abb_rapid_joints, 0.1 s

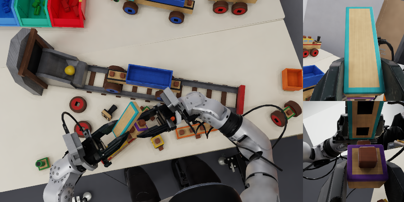R joints -51 -30 39 3 70 17 55, 224 79 196, -27 93 24, 89 34 -31, 31. L joints 7 60 21 -30 -88 19 -46, 225 115 237, 43 -87 23, -88 -35 31, 31. Camera 138 62 822, 23 -4 -97, -17 -98 0
T_ROB_R: MoveAbsJ [-50.5,-29.9,38.8,2.7,70.4,17.5,55.3], vmax, fine, tool0;
T_ROB_R: g_MoveTo 31.3;
T_ROB_L: MoveAbsJ [7.1,60.3,20.7,-29.8,-88.5,19.4,-46.0], vmax, fine, tool0;
T_ROB_L: g_MoveTo 31.1;

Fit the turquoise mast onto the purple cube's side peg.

T_ROB_R: g_MoveTo 0.0;
T_ROB_L: MoveAbsJ [5.9,59.7,18.9,-29.8,-87.6,19.2,-46.1], vmax, fine, tool0;
T_ROB_L: g_MoveTo 0.0;
